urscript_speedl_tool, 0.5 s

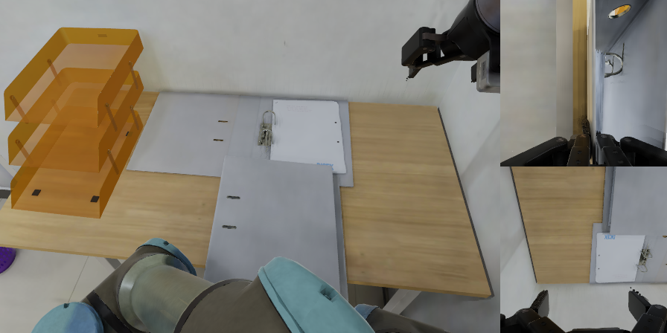R 278 346 448, 5 88 48, -99 0 11, 87. L 23 771 285, 0 0 100, 0 -100 0, 4. Camera 774, -4 78 62, 100 5 0

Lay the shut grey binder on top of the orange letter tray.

speedl(in_tool([0.000, 0.000, 0.000, 0.00, 0.00, 0.00]), a=5) # right
rq_move(1) # right
speedl(in_tool([-0.005, 0.056, 0.015, -0.14, 0.00, 0.00]), a=5) # left
rq_move(255) # left
